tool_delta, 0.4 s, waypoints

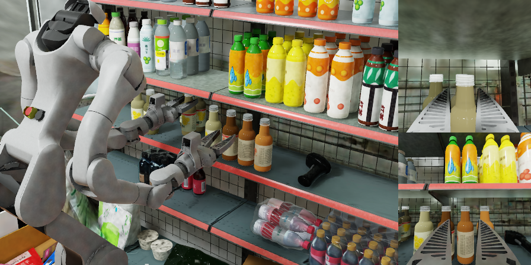R 92 664 1636, 62 -18 76, 77 0 -63, 60. L -40 663 2052, 70 -17 70, 71 0 -71, 60. Camera 822, 0 37 93, 100 0 0

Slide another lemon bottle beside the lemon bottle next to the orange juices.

R500499500500500500501 L497502500500500500477
